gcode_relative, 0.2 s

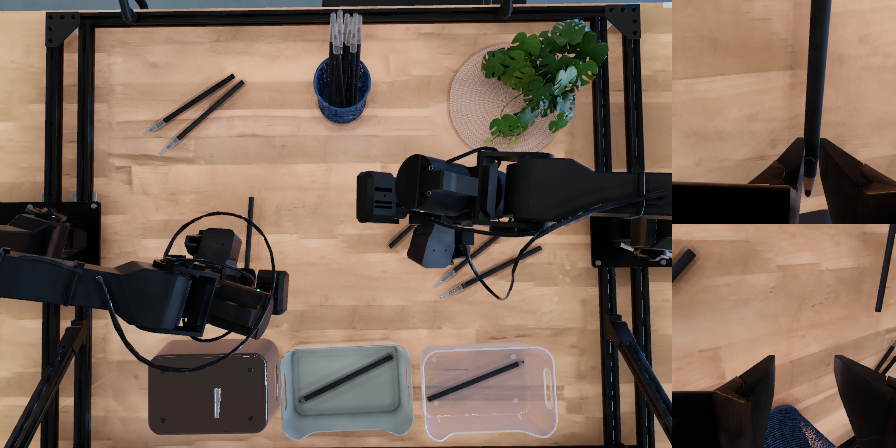R 41 -55 144, 2 54 -84, 3 84 54, 31. L -78 164 52, -1 -21 -98, -7 -98 21, 7. Camera -19 12 859, 4 1 -100, -2 -100 -1

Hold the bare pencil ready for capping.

T1 G91 G1 X0.0 Y0.0 Z0.0 A0.0 B0.0 C0.0 S30.6
T2 G91 G1 X20.8 Y-45.0 Z18.6 A-14.5 B0.8 C1.0 S0.0
